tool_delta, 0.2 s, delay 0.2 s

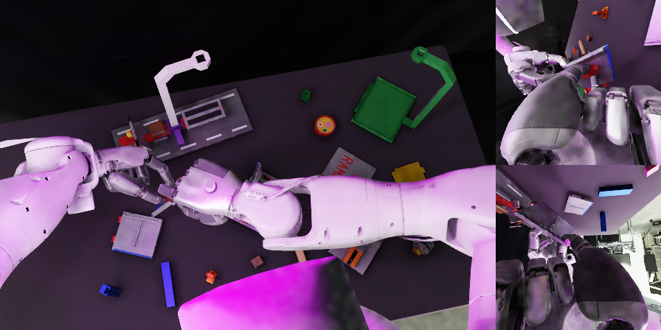R -135 888 207, -50 85 14, 61 46 -65, 5, tips -43 -87 195, -42 -98 194, -28 -77 98, -6 -78 91, 12 -85 82. L -157 921 224, 64 55 -54, 10 63 77, 13, tips -43 86 193, -44 107 193, -26 79 99, -6 81 93, 13 87 83. Camera 1059, 0 96 30, 100 0 0

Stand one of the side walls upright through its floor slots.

R500499500500500500495 L500500500500500500512t498496502i499503501
